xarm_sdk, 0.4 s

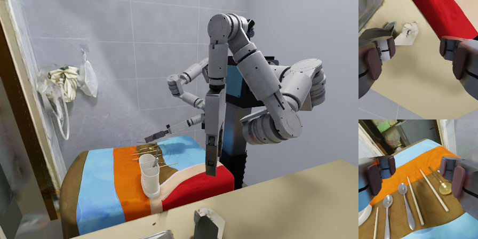R 586 -140 100, 92 -18 -35, -33 -84 -44, 101. L 444 444 256, -7 -4 -100, -67 -74 8, 102. Camera 759 927 631, -32 -88 -34, -94 34 0
right.set_servo_cartesian([585.6, -140.0, 99.7, -128.4, -55.7, -67.6])
right.set_gripper_position(850)
left.set_servo_cartesian([443.6, 443.9, 255.9, 175.6, 1.2, -42.3])
left.set_gripper_position(846)

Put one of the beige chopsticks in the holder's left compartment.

right.set_servo_cartesian([519.5, -211.3, 63.2, -144.9, -81.5, -32.7])
right.set_gripper_position(847)
left.set_servo_cartesian([443.6, 443.8, 255.8, 175.6, 1.2, -42.3])
left.set_gripper_position(843)
